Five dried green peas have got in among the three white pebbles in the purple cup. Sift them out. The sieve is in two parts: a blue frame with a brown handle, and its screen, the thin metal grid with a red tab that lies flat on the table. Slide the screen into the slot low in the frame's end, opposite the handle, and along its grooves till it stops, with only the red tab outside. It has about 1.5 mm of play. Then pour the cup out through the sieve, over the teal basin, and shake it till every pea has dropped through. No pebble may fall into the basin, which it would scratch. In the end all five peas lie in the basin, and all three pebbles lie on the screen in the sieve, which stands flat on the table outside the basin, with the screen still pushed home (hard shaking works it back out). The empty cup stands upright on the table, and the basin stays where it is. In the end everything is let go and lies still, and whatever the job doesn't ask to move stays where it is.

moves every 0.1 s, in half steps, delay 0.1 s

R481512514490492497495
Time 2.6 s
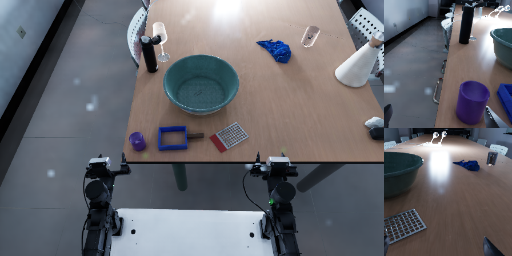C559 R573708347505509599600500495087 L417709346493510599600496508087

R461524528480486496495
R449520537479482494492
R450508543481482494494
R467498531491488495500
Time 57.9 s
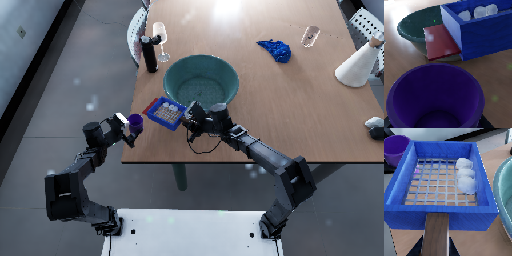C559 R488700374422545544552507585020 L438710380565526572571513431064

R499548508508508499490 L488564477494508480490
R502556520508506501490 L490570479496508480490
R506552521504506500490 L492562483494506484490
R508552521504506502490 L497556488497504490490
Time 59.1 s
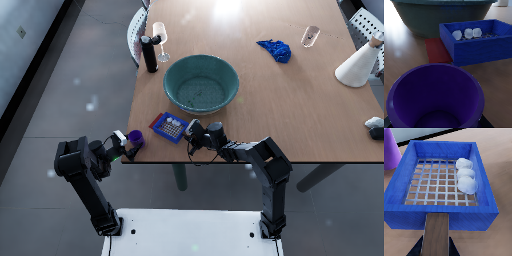C559 R488734377423545546553505585020 L435735376571518569569501428064

R505536514 L503516492
R501526512506504501490 L505514491494502499490
R501526510506504501490 L505514489494502499490
R503522510 L503514490494502499490
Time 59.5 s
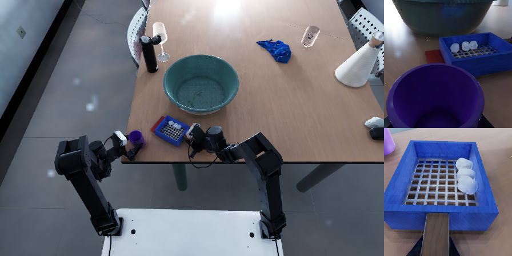C559 R488742378423545546553505585020 L435736376571518568569501428064

R505514508 L503512492496502498524
R506510503 L503508494498502498524
R508508503 L502504498498500498517
R508508503
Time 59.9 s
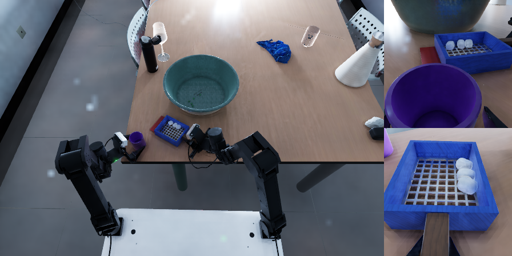C559 R488743379423543547553504585020 L435737375572518567569499427085

R508510503498504498533 L482490486
R506510503498504498533 L467478469
R506510503498504498526 L462458464
R506510501498504498507 L468448465
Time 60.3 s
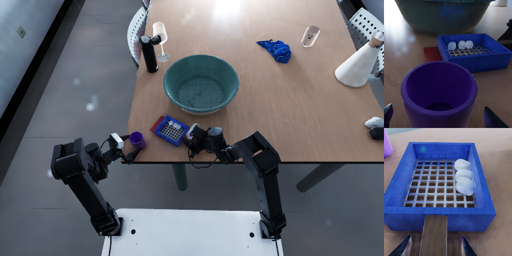C559 R488743379423543547553503585048 L431734372571518568570499428086

R504508502 L479460474
R513476493498502496500 L479450472
R521446486 L475430470
R520426482493500491500 L479436474
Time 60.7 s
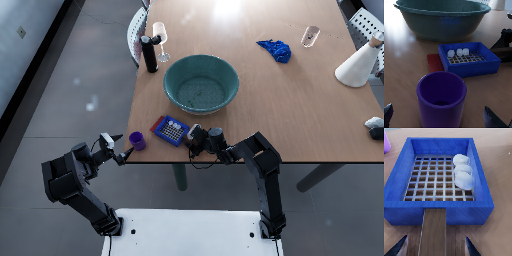C559 R490741378424544547555504584052 L425723367571518568570500428086

R516436478490500485500 L492464479
R514454477488500483500 L496478484
R512468479488500485500 L495478490
R509482485493498491500 L497486494
